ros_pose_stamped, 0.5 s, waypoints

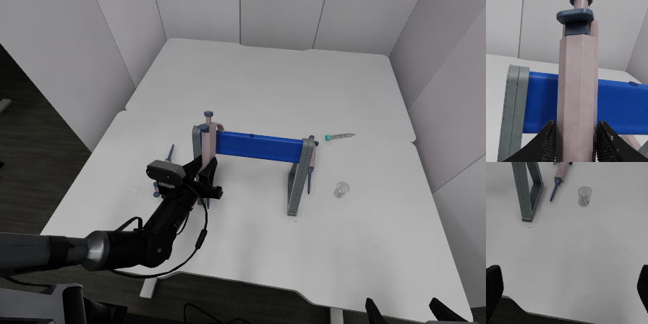R 99 -280 249, 82 12 -56, 16 -99 1, 101. L 330 107 254, 97 -24 -10, -22 -96 19, 28. Camera 24 -25 710, 57 9 -82, 15 -99 0
right_pose: {position: {x: 0.0989, y: -0.2805, z: 0.2487}, orientation: {x: -0.881, y: -0.072, z: -0.466, w: 0.033}}
right_gripper: {position: 0.1006}
left_pose: {position: {x: 0.3302, y: 0.1072, z: 0.2540}, orientation: {x: 0.740, y: -0.020, z: 0.656, w: 0.147}}
left_gripper: {position: 0.0284}

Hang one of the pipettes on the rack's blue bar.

right_pose: {position: {x: 0.0989, y: -0.2806, z: 0.2488}, orientation: {x: -0.881, y: -0.072, z: -0.466, w: 0.033}}
left_pose: {position: {x: 0.3614, y: 0.1099, z: 0.2301}, orientation: {x: 0.763, y: 0.003, z: 0.642, w: 0.073}}
left_gripper: {position: 0.0000}
